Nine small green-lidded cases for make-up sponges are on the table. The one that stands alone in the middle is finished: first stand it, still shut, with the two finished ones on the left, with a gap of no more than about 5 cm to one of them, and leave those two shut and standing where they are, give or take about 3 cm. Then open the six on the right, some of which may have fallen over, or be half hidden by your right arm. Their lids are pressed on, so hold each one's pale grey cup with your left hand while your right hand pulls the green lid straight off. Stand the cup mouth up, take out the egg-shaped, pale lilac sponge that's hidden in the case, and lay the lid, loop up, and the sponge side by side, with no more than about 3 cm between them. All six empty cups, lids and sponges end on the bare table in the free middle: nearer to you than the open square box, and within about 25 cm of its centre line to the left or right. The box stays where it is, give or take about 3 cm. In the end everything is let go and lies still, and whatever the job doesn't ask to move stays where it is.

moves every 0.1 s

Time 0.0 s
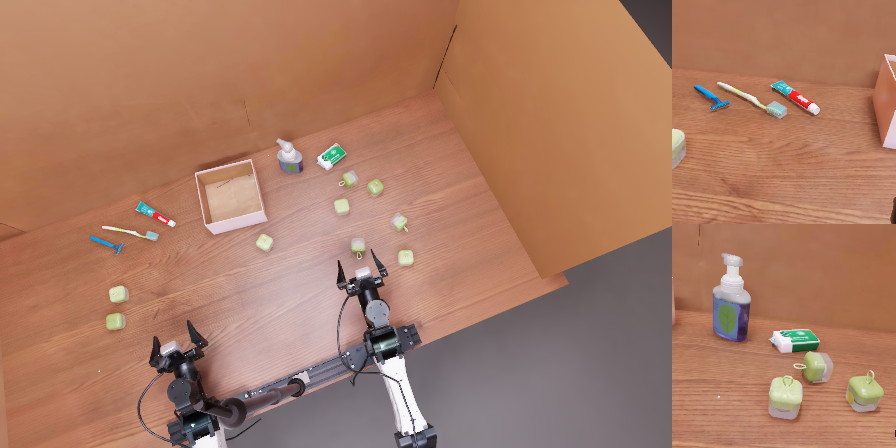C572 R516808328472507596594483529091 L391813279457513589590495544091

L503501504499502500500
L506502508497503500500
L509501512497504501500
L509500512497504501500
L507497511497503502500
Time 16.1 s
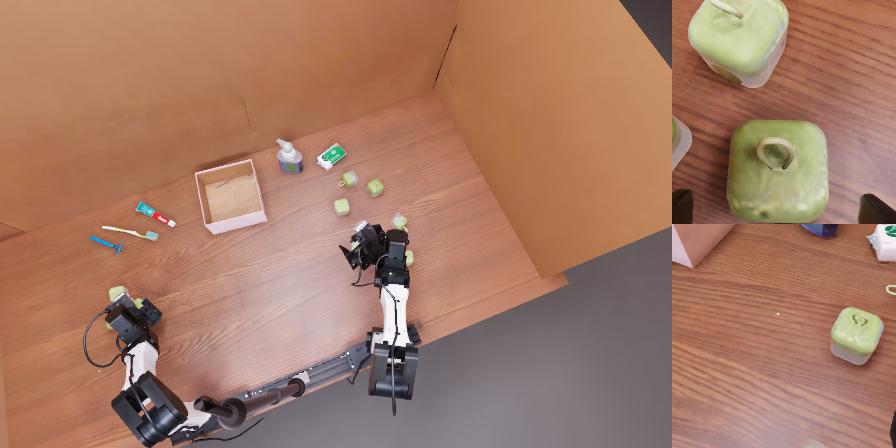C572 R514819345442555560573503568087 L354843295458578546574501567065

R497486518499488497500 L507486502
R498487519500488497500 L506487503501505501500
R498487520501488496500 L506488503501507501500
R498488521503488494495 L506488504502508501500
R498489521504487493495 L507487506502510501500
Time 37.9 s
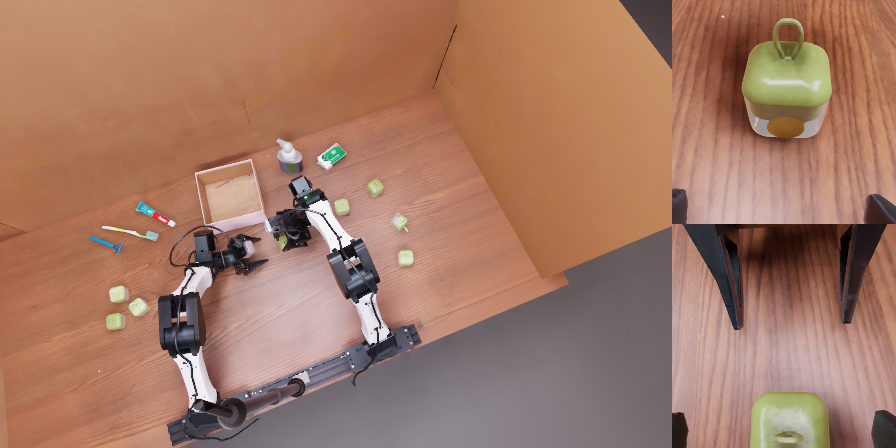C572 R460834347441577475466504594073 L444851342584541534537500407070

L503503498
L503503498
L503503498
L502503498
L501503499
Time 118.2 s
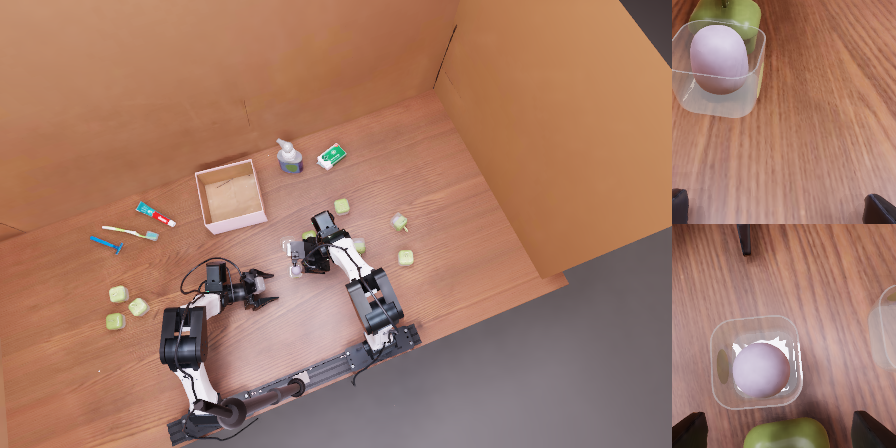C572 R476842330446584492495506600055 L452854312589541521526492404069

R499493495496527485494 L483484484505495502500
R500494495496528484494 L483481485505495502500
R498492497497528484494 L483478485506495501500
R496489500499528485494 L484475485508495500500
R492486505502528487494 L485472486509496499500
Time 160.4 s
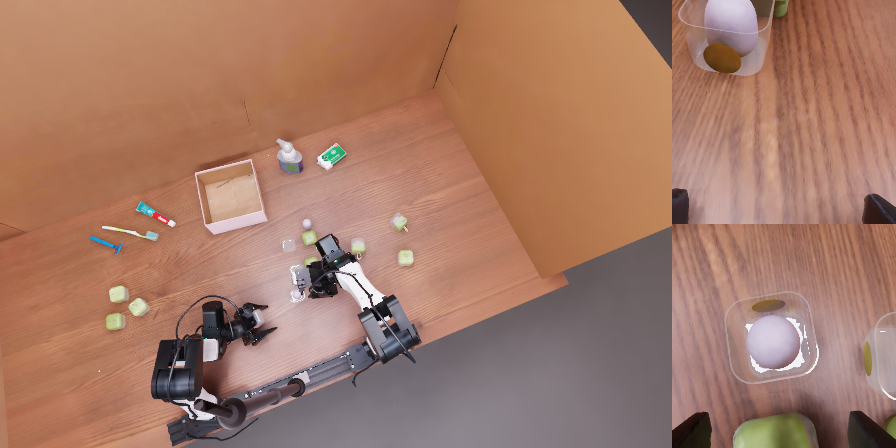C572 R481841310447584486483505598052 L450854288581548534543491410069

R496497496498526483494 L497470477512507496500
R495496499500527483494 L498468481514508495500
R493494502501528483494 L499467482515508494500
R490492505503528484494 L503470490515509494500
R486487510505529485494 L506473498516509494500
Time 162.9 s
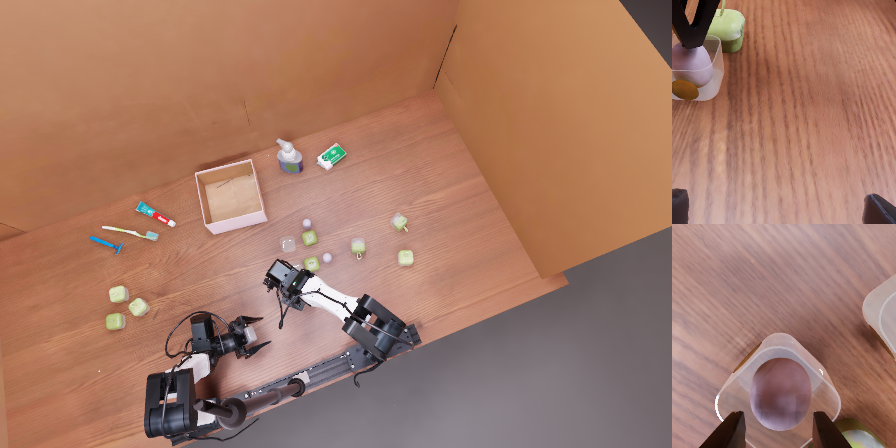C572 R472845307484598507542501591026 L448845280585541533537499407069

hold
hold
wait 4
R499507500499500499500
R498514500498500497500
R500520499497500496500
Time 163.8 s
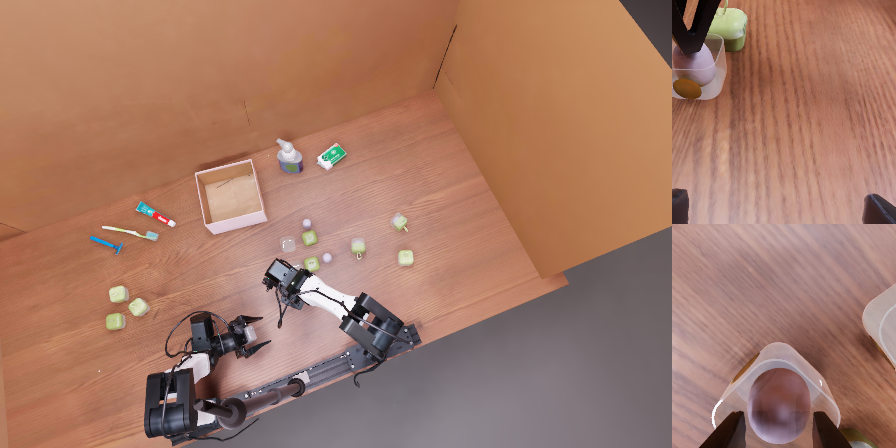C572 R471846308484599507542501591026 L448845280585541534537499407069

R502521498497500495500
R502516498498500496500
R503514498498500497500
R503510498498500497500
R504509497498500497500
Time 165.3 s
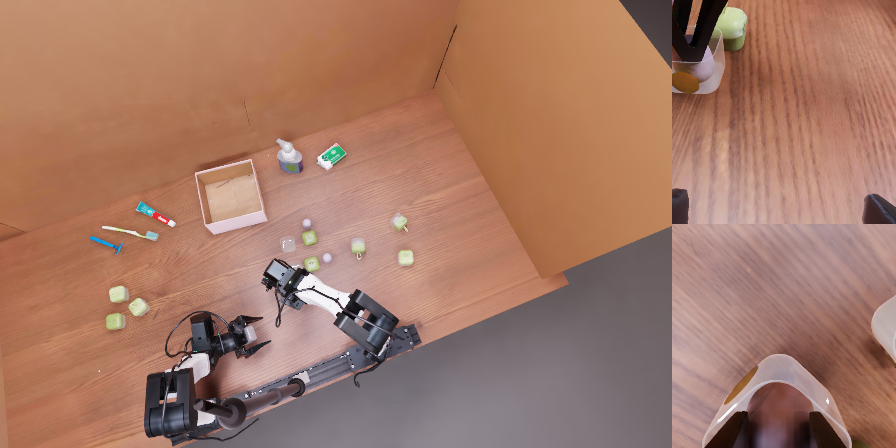C572 R471846308485599506541501591023 L448845280585541533537499407069

R503455500508500512500
R505457500508500512500
R520468504505500507500
R534479507503500503500
R542490511501499499500
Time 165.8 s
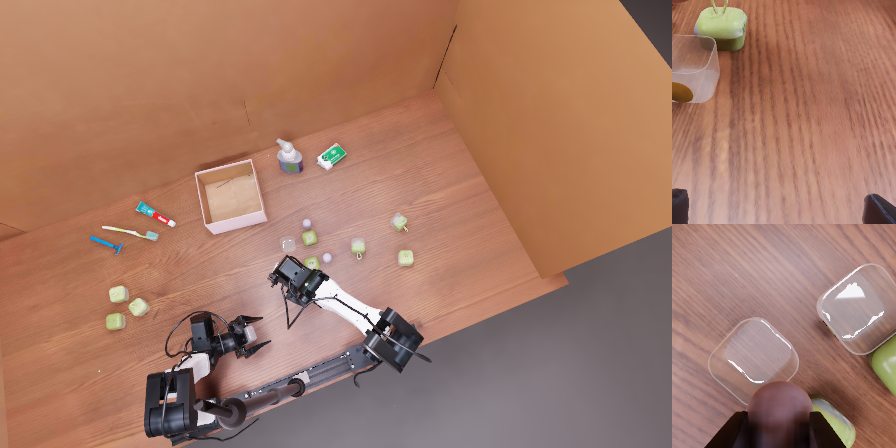C572 R476833311476596515544497590023 L448845280585541533537499407069

R542494510
R539496509501496499500
R538497507501495499500
R535500506500495499500
R531503504500495499500
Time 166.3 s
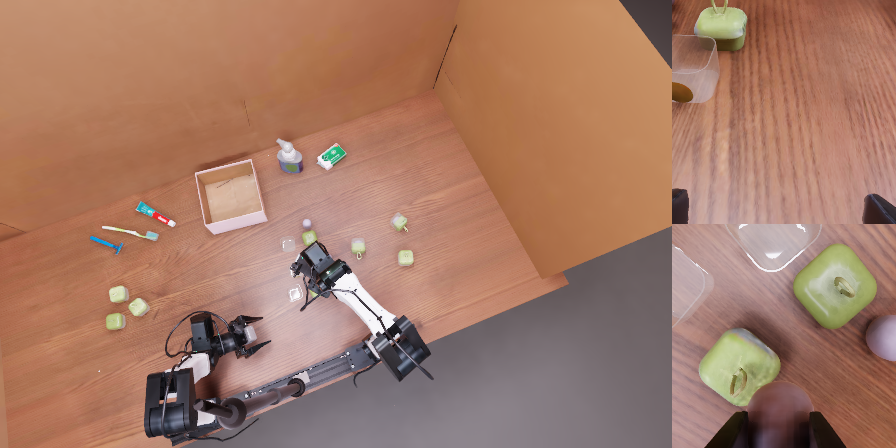C572 R492834317481597514546496589023 L448845280585541533537499407069

R524504501500495500500
R516507498500495500500
R510508496501496501500
R506509496501496501500
R506509497
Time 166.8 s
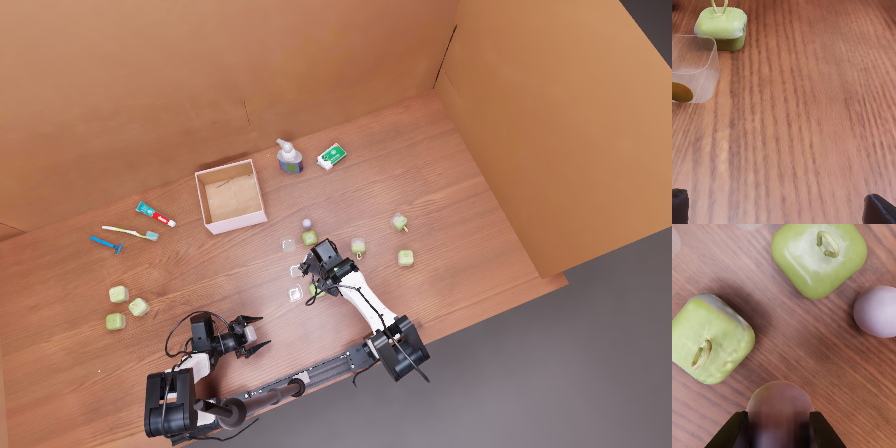C572 R497837318483598514543495590023 L448845280585541533537499407069

R505508497
R506509497
R505509496499499500500
R505510496
R505508496
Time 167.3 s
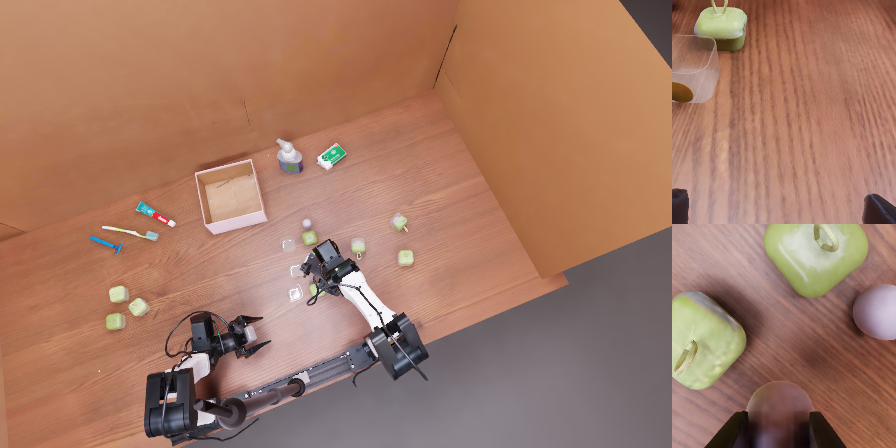C572 R498840318483597514542494591023 L448845280585541533537499407069

R505505496
R504502496
R503502496
R503502496
R503502496
R502500497
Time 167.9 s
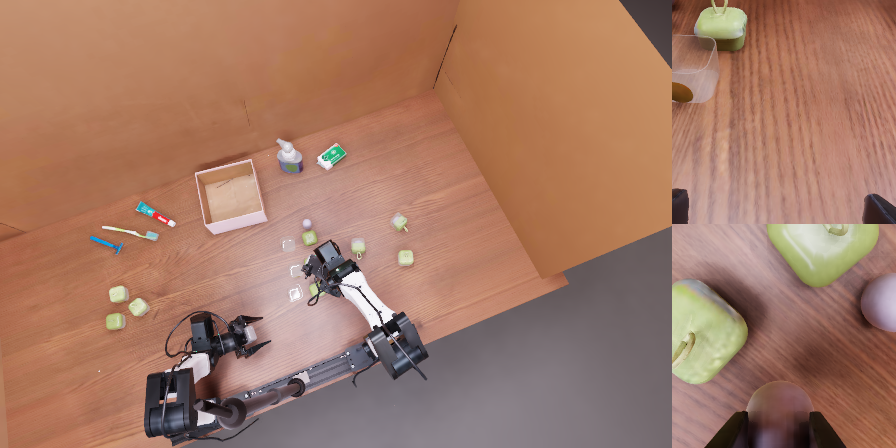C572 R499842317484598513542495591023 L448845280585541533537499407069

R501498499
R499497500
R499497500
R499498500
hold
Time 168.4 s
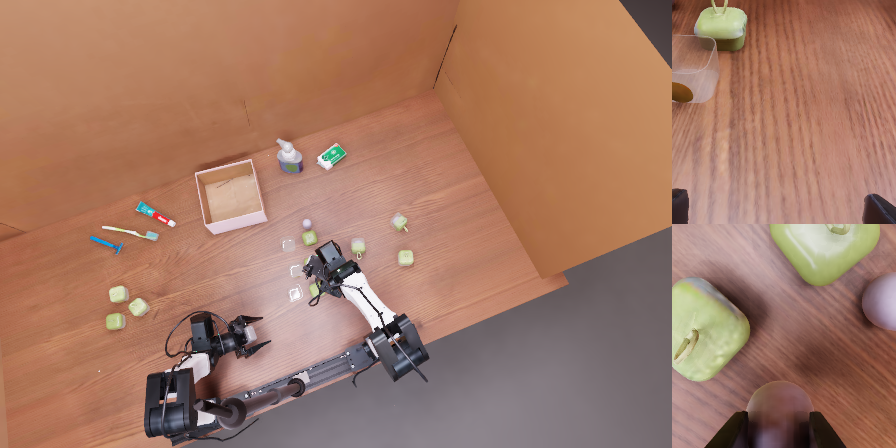C572 R499841317482598513541495591023 L448845280585541533537499407069

hold
hold
R499511498497500498500
R498522495493500495500
R499528493490500494500
R500529493490501493500
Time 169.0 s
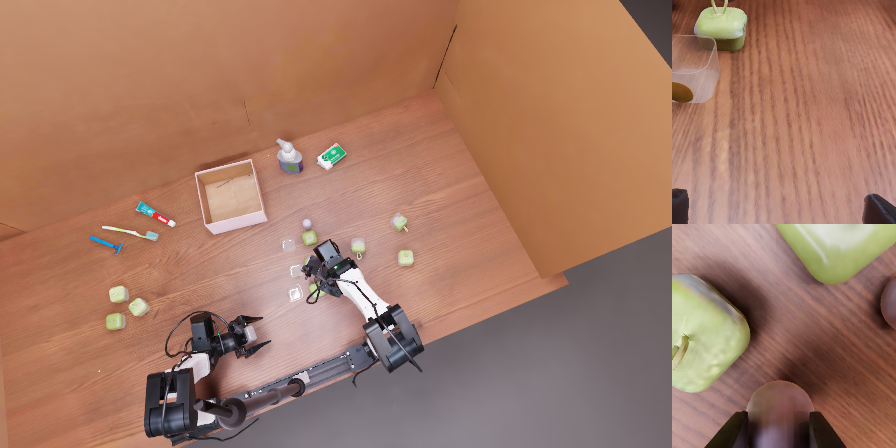C572 R499847317485599508541499591023 L448845280585541533537499407069

R500522495493501495500
R499517496495501496500
R500511497496501497519
R500508496497501497519
R500506497498500498510
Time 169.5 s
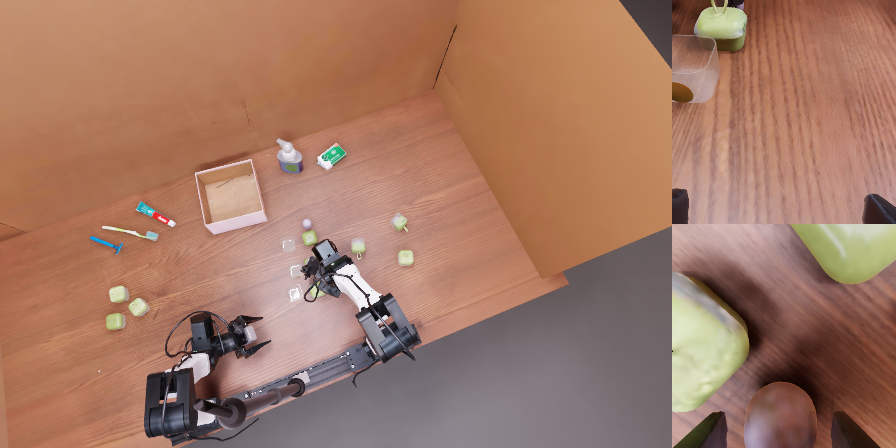C572 R499850316487599504541501591041 L448845280585541533537499407069

R500505497
R500505497
R500506497498500498500
R495488504500500499500
R491469512503501501500
R494456517506502503500
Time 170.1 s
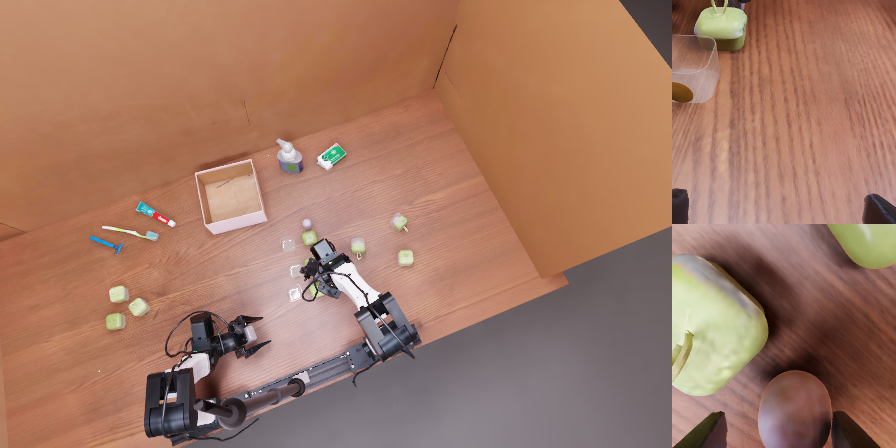C572 R499848315490599500541504591041 L448845280585541533537499407069

R497450520509504505500
R509455518511509506500
R518462519512514507500
R525467518512518507507
R530471514511519506507
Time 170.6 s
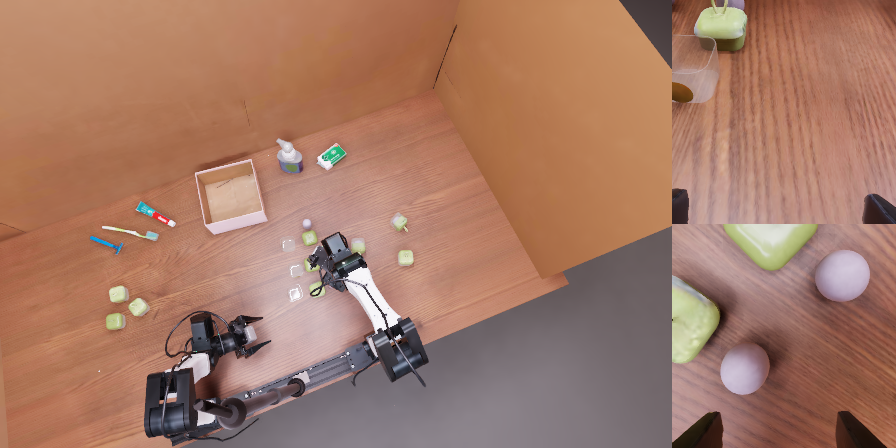C572 R504834321484598515554496584046 L448845280585541533537499407069

R533480508508519505507
R534487503506518504500
R533493501504517504500
R531495500504516505500
R529497500504515505505
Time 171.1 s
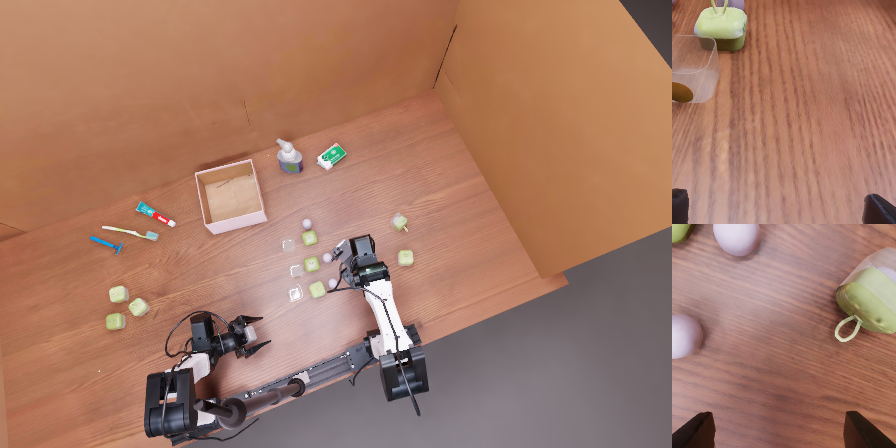C572 R518831322484595526573493568052 L448845280585541533537499407069

R527498500505515505505
R525496504506515506505
R524495506507515506500
R524494507508514506505
R524495506508514506500
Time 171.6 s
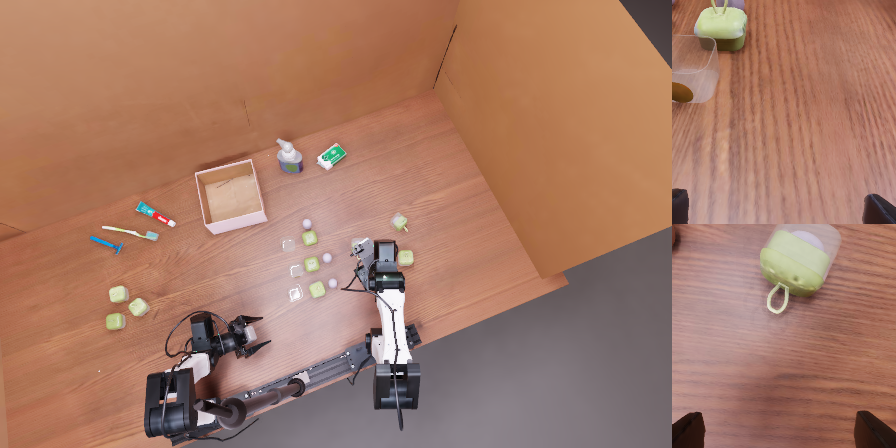C572 R529830324486592537586493550059 L448845280585541533537499407069

R524496506508514506500
R523496507507513506500
R524496507507513506505
R525496507508514506505
R526497507508514506505
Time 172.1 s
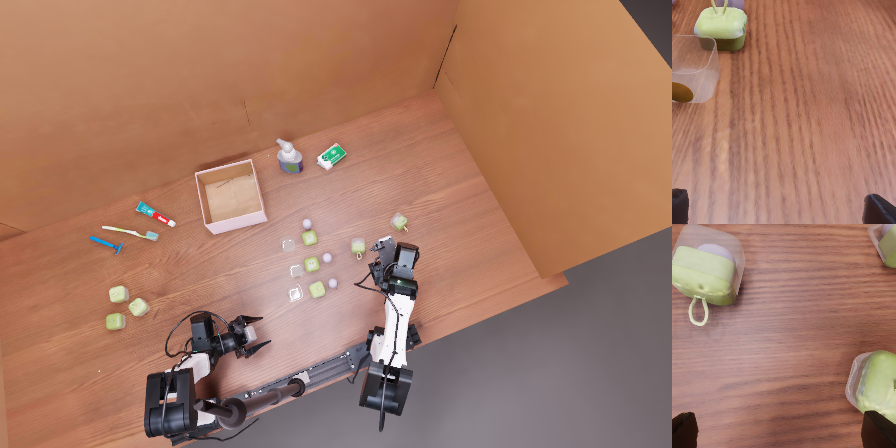C572 R540830327490587549595494530065 L448845280585541533537499407069

R526497507508515506500
R528497508509516507505
R530499508509517508500
R527506507507516508505
R523512507506515508500
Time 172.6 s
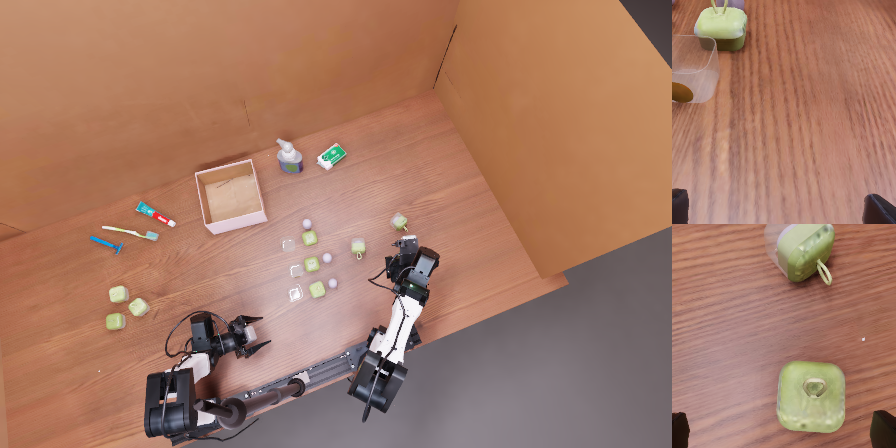C572 R553831332498579561600497508072 L448845280585541533537499407069

R514522505503510507500
R508528504501505505500
R502522501499502504500
R501519500499502503500
R502515503
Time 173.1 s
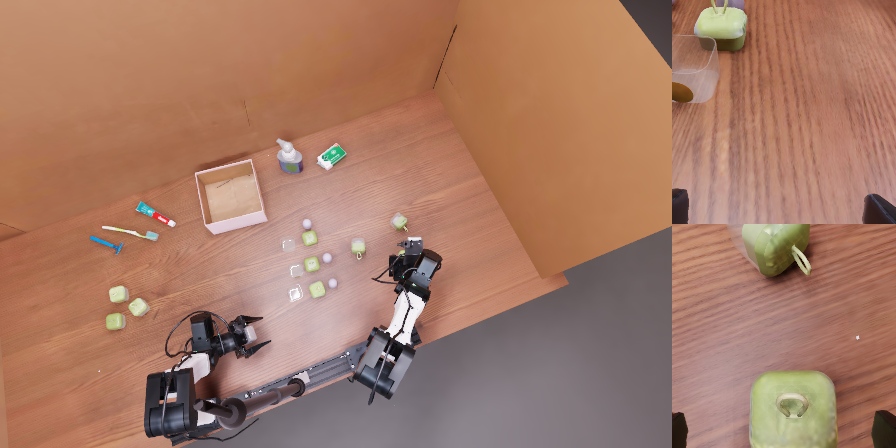C572 R556840334499577563600500502073 L448845280585541533537499407069

R502517502
R501515500
R501511500
R501509501
R501509501
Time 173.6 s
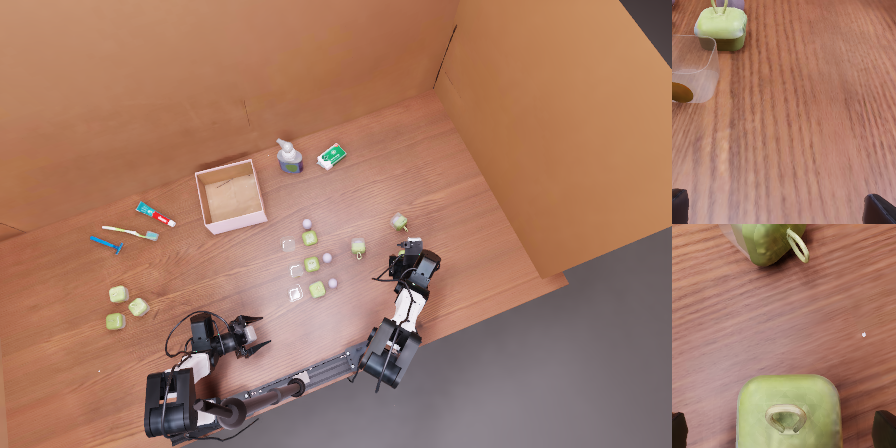C572 R557845335499578563600501501073 L448845280585541533537499407069

R501509501
R501509501
R501509501
R501506500
R501503499
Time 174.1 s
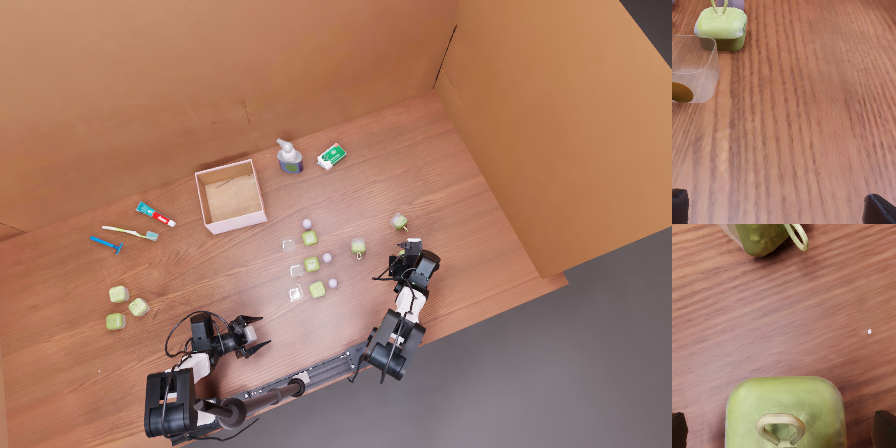C572 R557848335498578563600502501073 L448845280585541533537499407069

hold
hold
R501500500500500501495
R501500500500500501495
R500500500500500500494
R500499501500500500494
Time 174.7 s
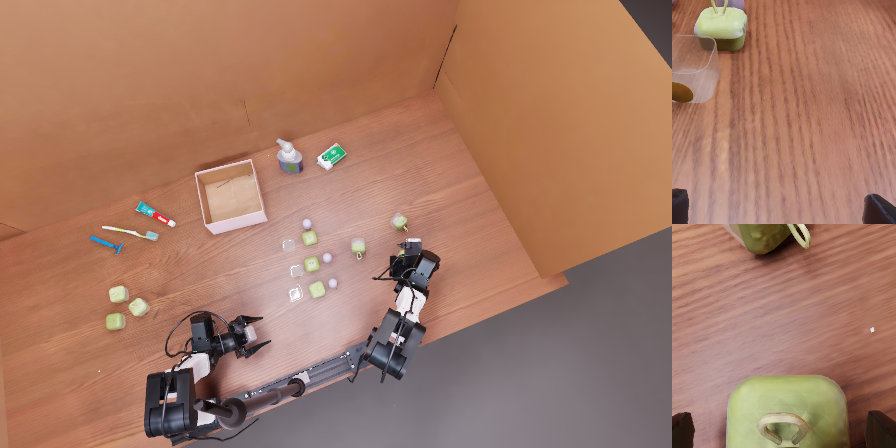C572 R557849335498578563600502501066 L448845280585541533537499407069

R500499500500500500494
R501499500500500500494
R501499501500500500494
R500499501500500500494
R500499501500500500494
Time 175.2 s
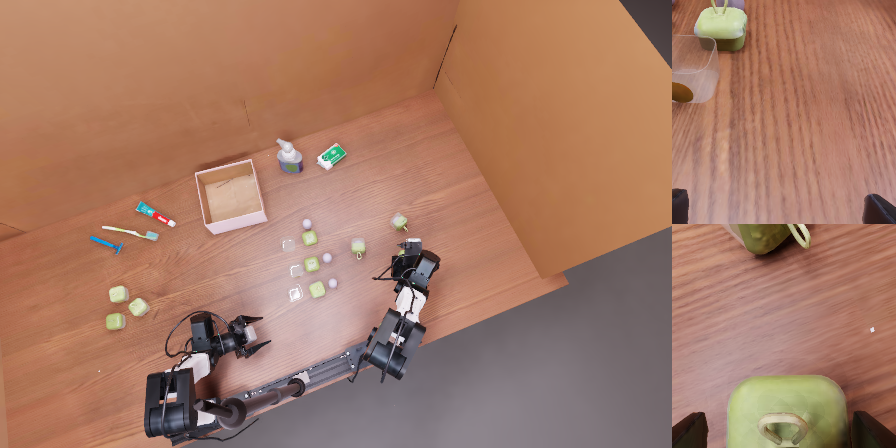C572 R557849335498578563600502501055 L448845280585541533537499407069

R501499501500500500494
R501499501500500500494
R501499501500500500494
R501498501501500500494
R501498502501500500494
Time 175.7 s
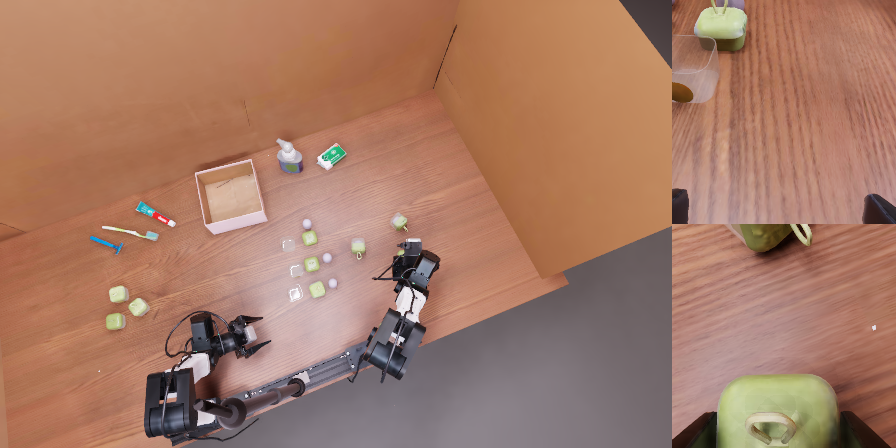C572 R557849335498578562600503501046 L448845280585541533537499407069

R501498501501500500494
R501499501501500500495
R501499501500500499495
R504485506502500498507
R507471512504500497500
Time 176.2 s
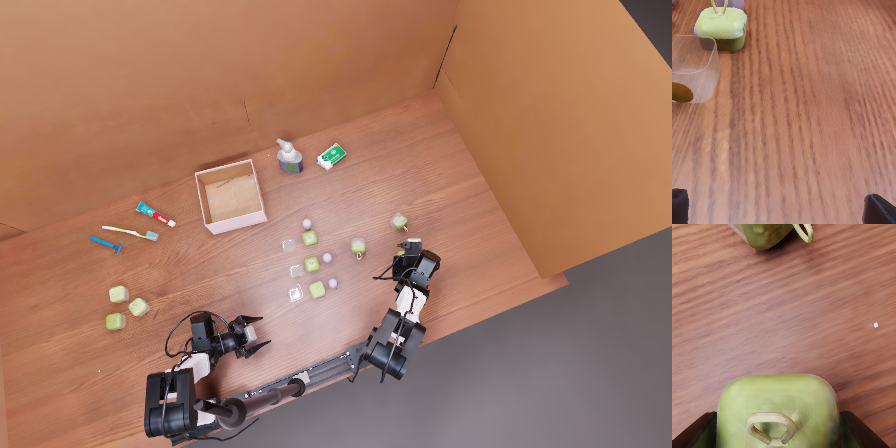C572 R556848335497579561600504501046 L448845280585541533537499407069

R509463515506500496500
R508459514507495495500
R503462507505491497500
R492466500504484497500
R483468497505479496500
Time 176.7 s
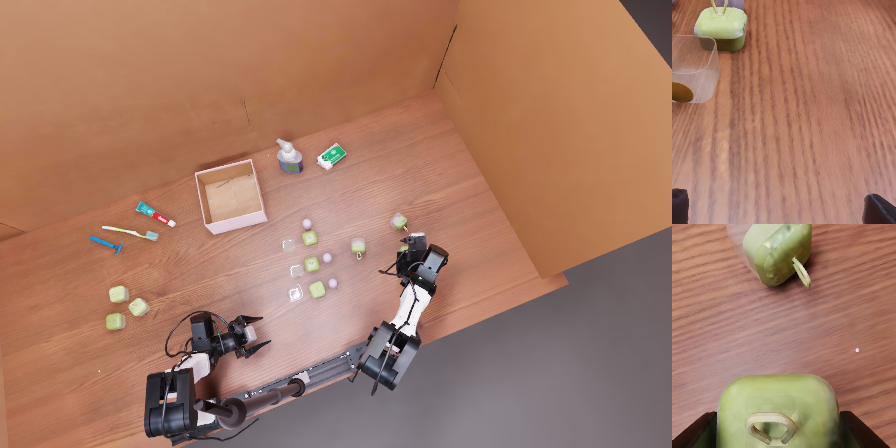C572 R556837335491579561600505508046 L448845280585541533537499407069

R473472493506474495500
R468474490507473495500
R464479487507472496500
R463482486506472497500
R471486492506478497500
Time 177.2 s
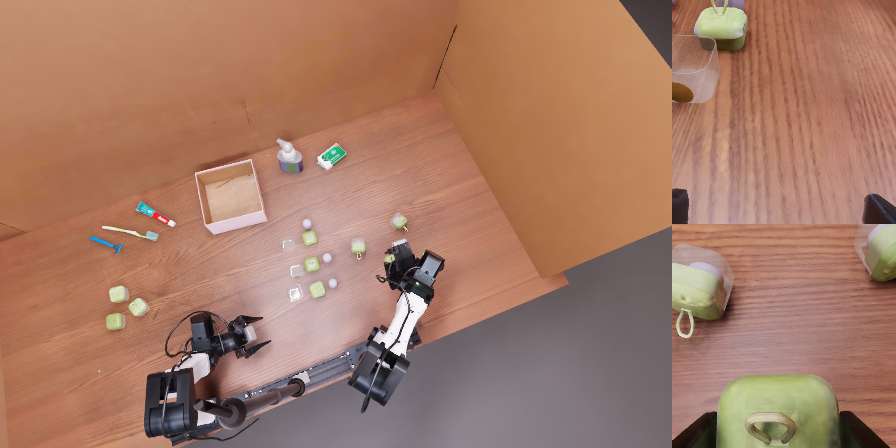C572 R544832328473579556593505537046 L448845280585541533537499407069

R471488492506478497500
R467490487505476498500
R472492489504480498500
R471493489505479498500
R466497484503478499500
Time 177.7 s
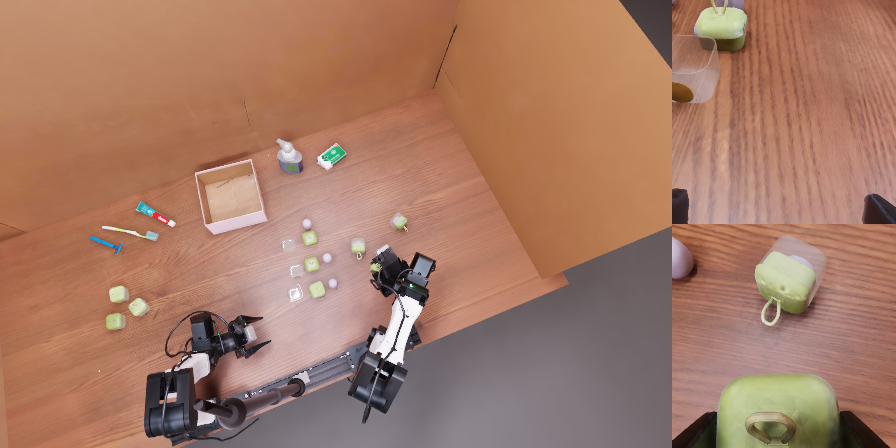C572 R533831322460578548581505558046 L448845280585541533537499407069

R472497486503482499500
R471498485503481500500
R467500482502478500500
R462501479502476500500
R463501479503477500500
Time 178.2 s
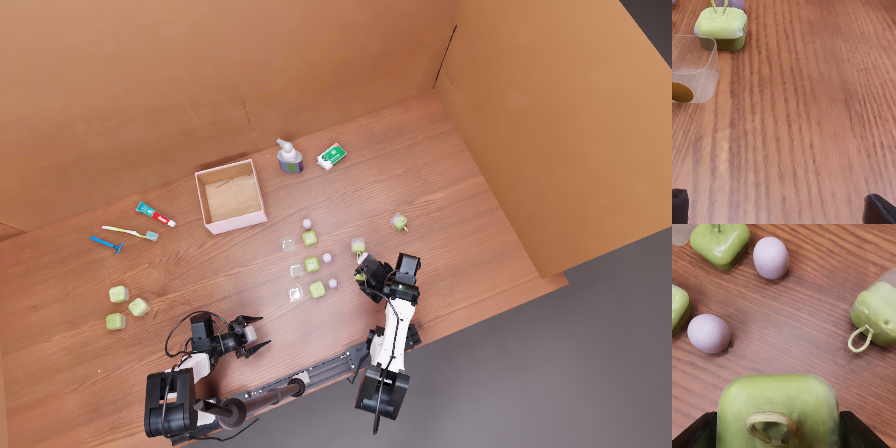C572 R521829317449578537563503578046 L448845280585541533537499407069

R466502479502479501500
R468504478500480501500
R470505478499481501500
R472505478499482501500
R473505478499483501500
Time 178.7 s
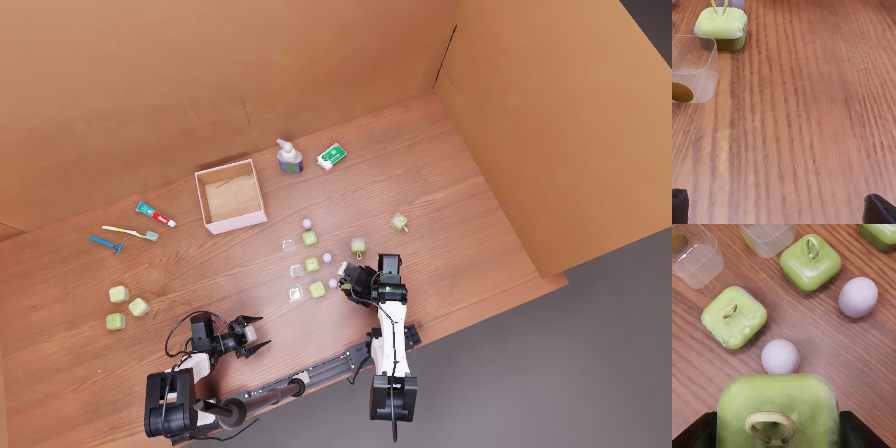C572 R509828311441577525541502591046 L448845280585541533537499407069

R474505478499484501500
R475505479499484501500
R476505480499485501500
R477505481499486500500
R477506481498486500500
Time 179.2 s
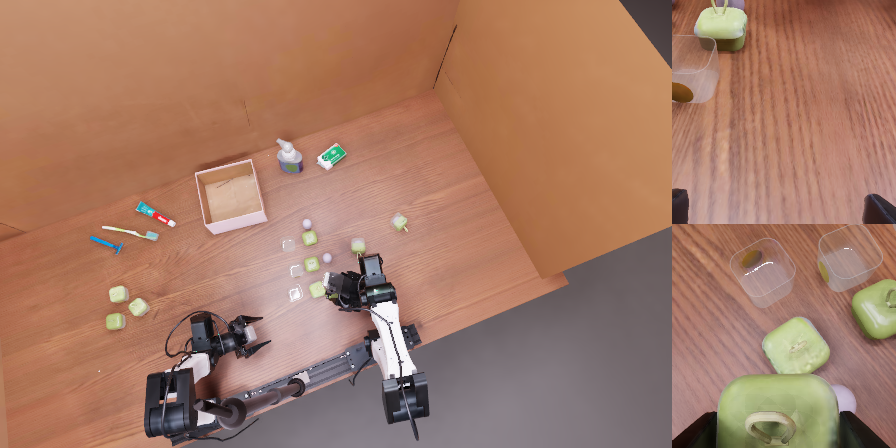C572 R498828305437577512519501598046 L448845280585541533537499407069

R478506481497486500500
R478507482497486500500
R477506483498485500500
R476505483499484500500
R476505483499483500500 L504502501
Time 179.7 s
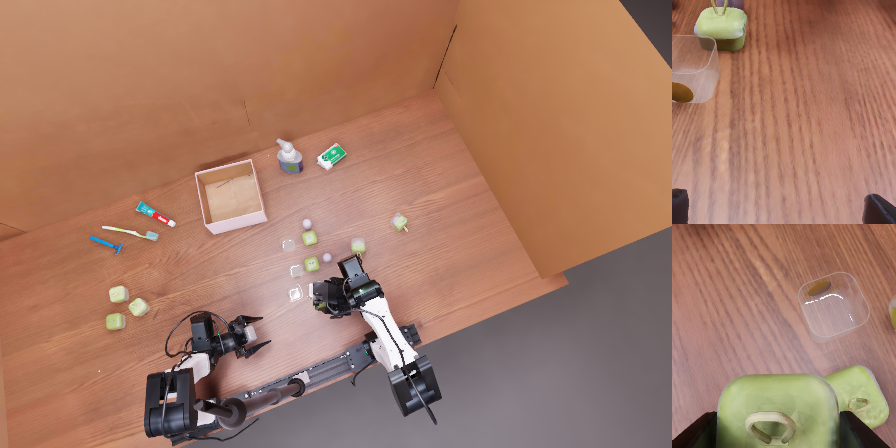C572 R489831298437577495497503600046 L448845280585541534537500407069

R475505484500483500500 L509505503
R474506485501484500500 L513508502
R473507486501484501500 L514513497493499500500
R476511488501484501500 L514515496491498500500
R479515489500484500500 L514516496491497500500
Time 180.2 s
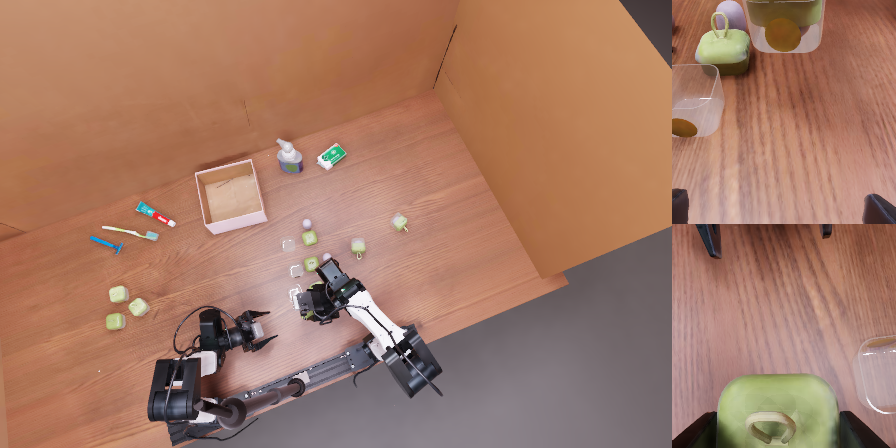C572 R479836292440578480475505597046 L454845284586538534534506406069

R483519491501488501500 L515517497492497500500
R485522492502492502500 L515518497491496501500
R490526492501495501500 L517520498490496501505
R499536486497497498500 L518519500491496501505
R504528487496499497500 L519520502491496501500
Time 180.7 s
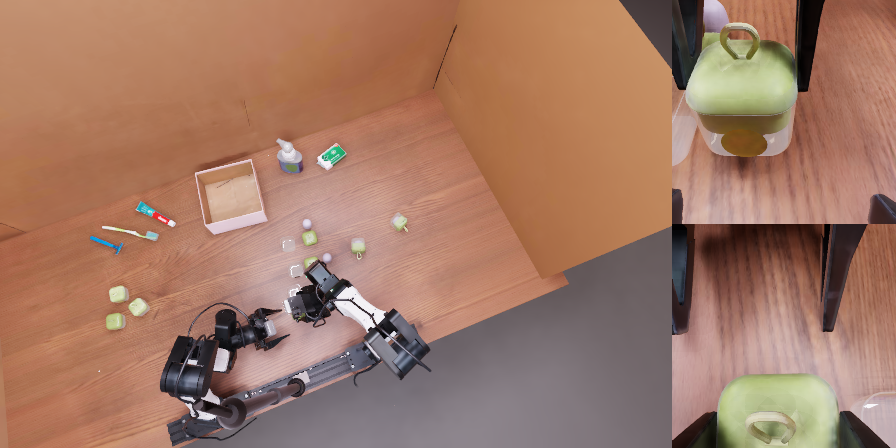C572 R473845293439576479466499594046 L462850285587538532533504406073

R506517487496499496500 L518517505493495502500
R504508490497499498500 L515513509495495502500
R503507492 L508509509496495502500
R504506492 L506508509497495502500
R503506492 L507506509498496501500
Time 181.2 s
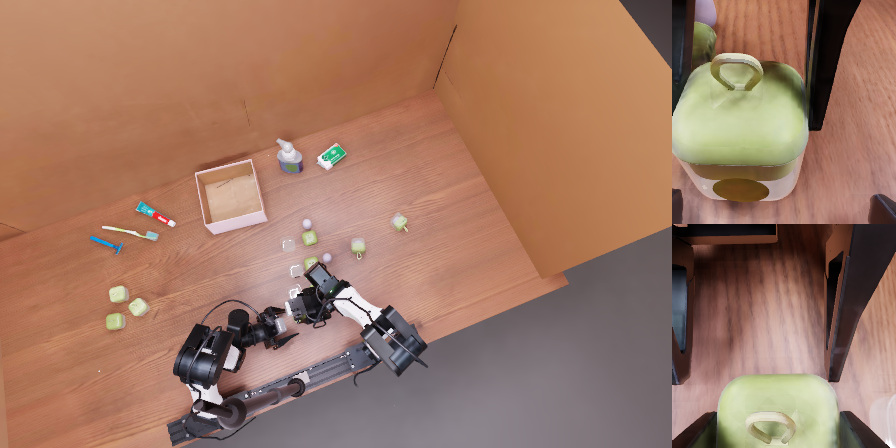C572 R474847291440577477466501594046 L468853286586540532535500406073

R503505493 L508506508498497501500
R502503496 L507506507498497501500
R501502498 L507505507499497501500
R500501498 L507505507499497501500
L506505507499497501500
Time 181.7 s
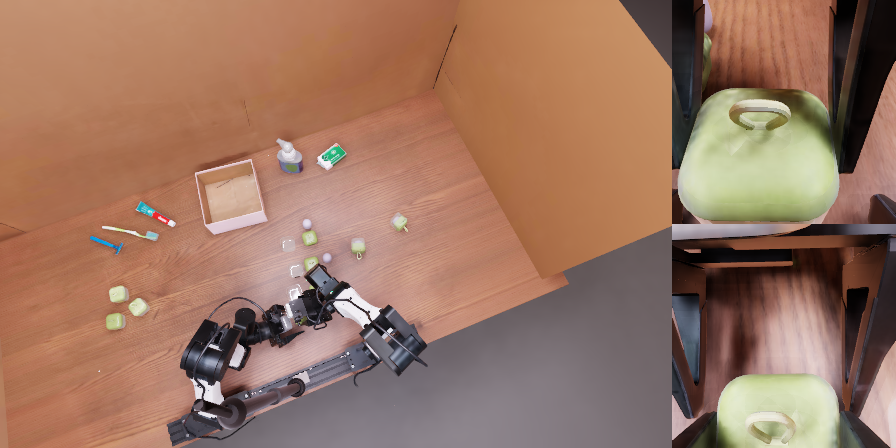C572 R474848290441577476465503594046 L472855288586540532535499406073

L503504505499497501500
L501503504499497501500
L500503503499497502500
L499503503
L499503503
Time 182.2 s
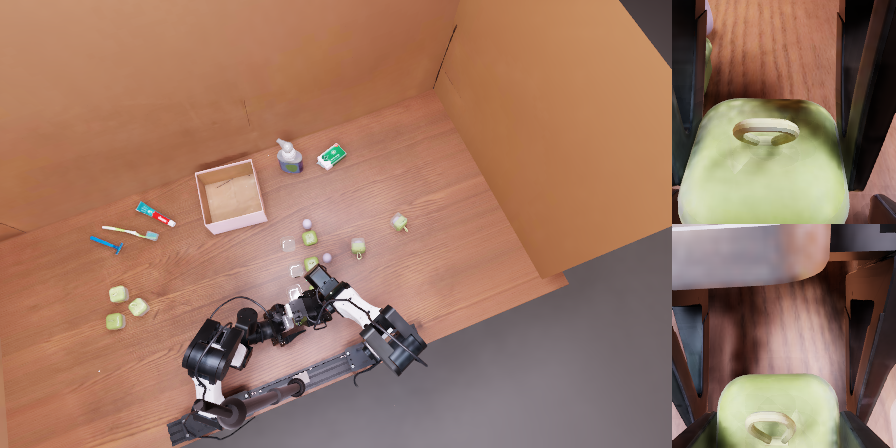C572 R474848290441577476465503594046 L473855288586540532536499407073

L499503503
L499503503
L498503502
L498502501
L499502500
L499502500
L499502500
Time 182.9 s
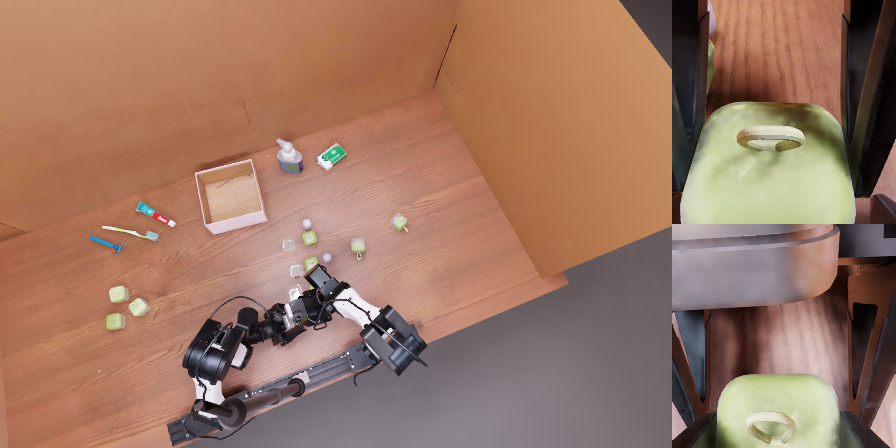C572 R474848290441577476465503594046 L473855289585541533536500407073

L499502500
L498502500
L498502500
L499502500
L499501500
L499501500
L496501500
L494500499500500500500
L495500499
L496500498
L496500498
L496500498
L496500498
L496500498
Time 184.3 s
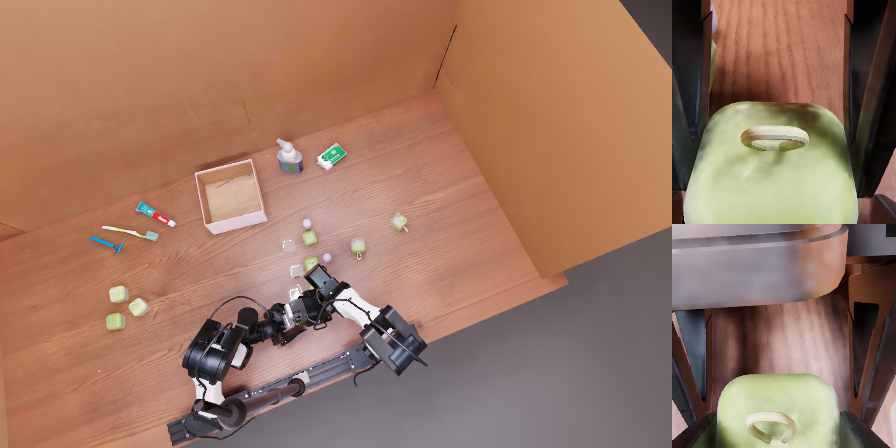C572 R474848290441577476465503594046 L473855289585541533536499407073

L497500498
L498500498
L499500498
L499500498
L500500498
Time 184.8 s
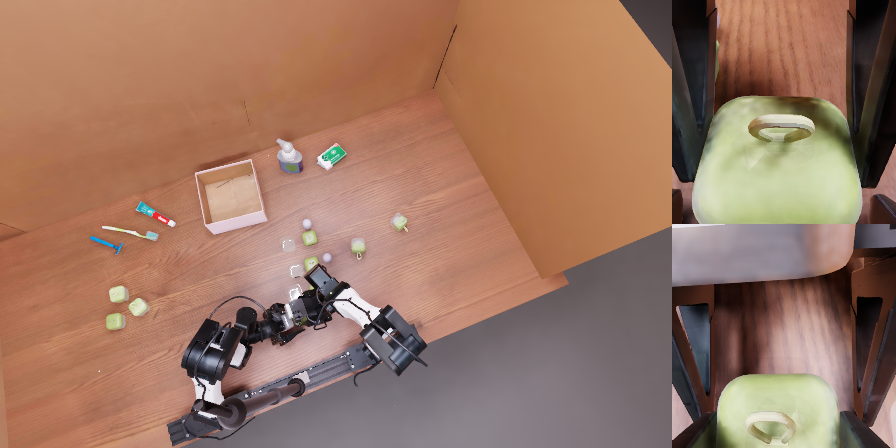C572 R474848290441577476465503594046 L472855289585541533536500407073

L500500498
L500500498
L500500498
L501500498
L501500498
L501500498
hold
L501500499500501500460
L501500499500501500460
L501500499500501500478
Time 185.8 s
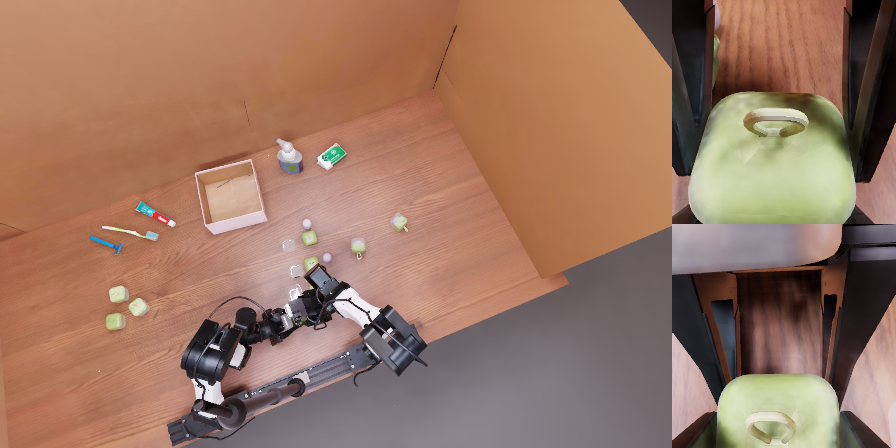C572 R474848290441577476465503594046 L472855289585541533536500407043

L501500500500500500489
L501500500500500500489
L501500500500500500489
R494491501501499504500 L498508497497499502490
R488482502501498508500 L494516495494497504490
R483472503502497512500 L492523492491496506490
R477462504502497516500 L489530490489494508490
R478457506502496519500 L488533489487493509490
R479452509502495522500 L486536490487492510490
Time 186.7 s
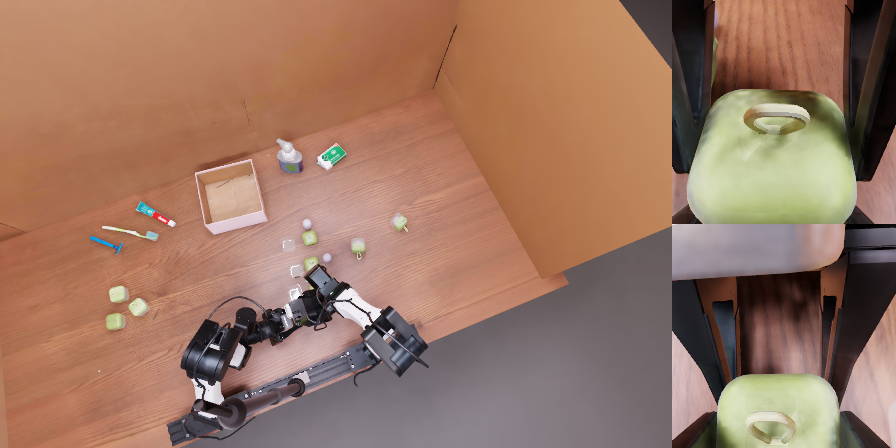C572 R474847290441577476466503594046 L472855288585541533536499407043

R479452510502495523500 L486536491487492510490
R480453512503494524500 L485536491488492510490
R480460512504494521500 L485536491488492510490
R483469511505495516500 L485536491488492510490
R490481509504497509500 L485536491487492510490
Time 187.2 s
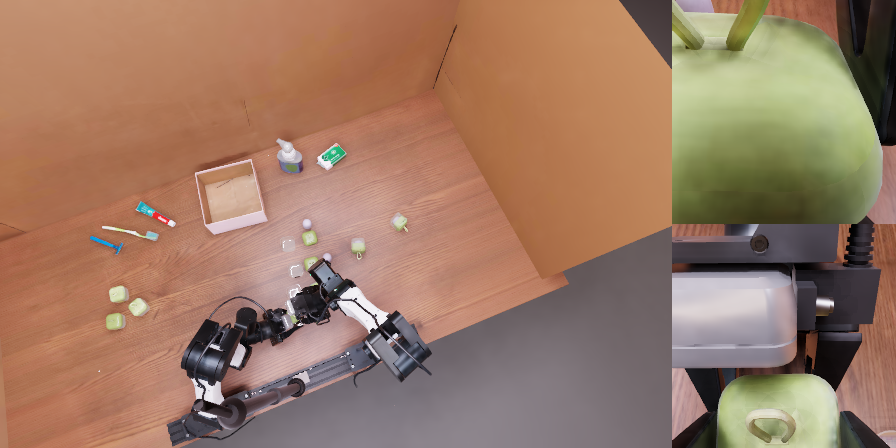C572 R471839290429565472462499592046 L472855288585541532536500407043

R492485510505499506500 L485536491487492510490
R494485508505501501500 L489528494490493508490
R495485506506502497500 L491522496492495506490
R497488503505503494500 L493518497494496505490
R498494504504503494500 L493518497494496505490
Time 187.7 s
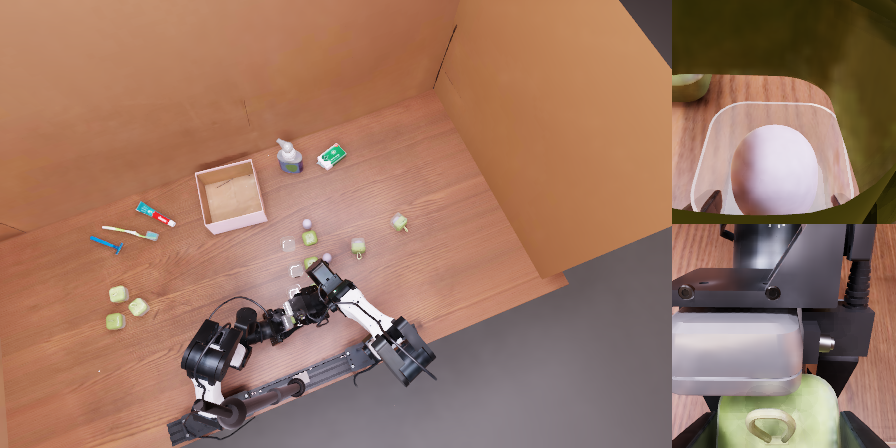C572 R470835289430566472461497592046 L472855288585541532535500407043

R501497506503504493500 L494514498495496504490
R503497506503504492500 L495512498496497503490
R504496506503503492500 L496509499497497502490
R503495507504503493500 L497507500498498502490
R503496508504503494500 L498504501499499501490
